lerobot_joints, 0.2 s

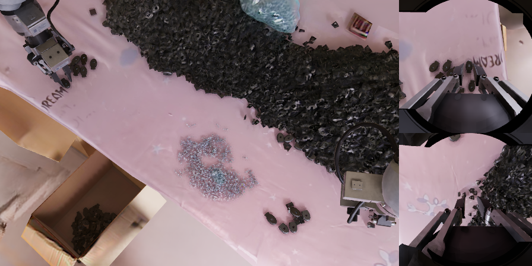R joints 47 54 -117 79 23 -4 -40, 591 -311 80, 24 -3 -97, 88 43 21, 29. L joints -24 -31 90 -62 -21 -22 62, 472 445 16, -6 -26 -96, -97 24 0, 23. Camera 189 -161 953, 35 24 -91, 57 -82 0
{"right_j1.pos": 47.1, "right_j2.pos": 54.0, "right_j3.pos": -116.9, "right_j4.pos": 78.8, "right_j5.pos": 23.1, "right_j6.pos": -4.2, "right_j7.pos": -39.7, "right_grip.pos": 30, "left_j1.pos": -24.3, "left_j2.pos": -31.5, "left_j3.pos": 89.6, "left_j4.pos": -62.1, "left_j5.pos": -21.4, "left_j6.pos": -22.3, "left_j7.pos": 62.2, "left_grip.pos": 24}

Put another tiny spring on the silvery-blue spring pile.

{"right_j1.pos": 47.1, "right_j2.pos": 54.0, "right_j3.pos": -116.9, "right_j4.pos": 78.8, "right_j5.pos": 23.1, "right_j6.pos": -4.2, "right_j7.pos": -39.7, "right_grip.pos": 30, "left_j1.pos": -24.3, "left_j2.pos": -31.5, "left_j3.pos": 89.6, "left_j4.pos": -62.1, "left_j5.pos": -21.2, "left_j6.pos": -22.4, "left_j7.pos": 61.8, "left_grip.pos": 30}
